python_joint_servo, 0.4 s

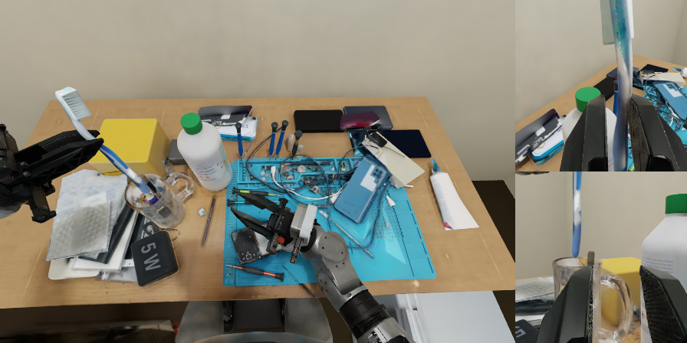R joints -2 -14 26 8 27 -35 48, 212 19 163, 40 86 33, 91 -42 -1, 23. L joints 0 51 42 -22 -55 36 -63, 250 185 297, 58 -81 -1, -81 -58 1, 10. Camera 100 1 501, 46 -3 -89, -3 -100 2
right.servo_j([-0.034, -0.242, 0.451, 0.141, 0.463, -0.613, 0.841])
right.gripper.move(0.023)
left.servo_j([-0.003, 0.894, 0.741, -0.381, -0.967, 0.630, -1.108])
left.gripper.move(0.010)

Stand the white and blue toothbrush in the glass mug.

right.gripper.move(0.024)
left.servo_j([0.038, 0.782, 0.555, -0.316, -0.744, 0.438, -1.163])
left.gripper.move(0.000)
